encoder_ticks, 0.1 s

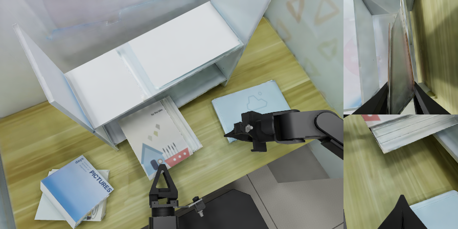R joints -10 33 26 -86 -18 45 28, 378 -158 84, 35 62 -71, 91 -40 11, 0. L joints 5 -24 -57 83 -76 17 -29, 371 52 103, 92 -39 -6, -1 13 -99, 33. Camera 310 53 704, 30 -14 -94, -43 -90 0
1931,2427,2348,1064,1841,2560,2371,0,2101,1777,1405,2996,1187,2243,1716,33

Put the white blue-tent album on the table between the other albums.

1931,2427,2348,1064,1841,2560,2371,0,2070,1781,1390,3028,1154,2223,1675,0
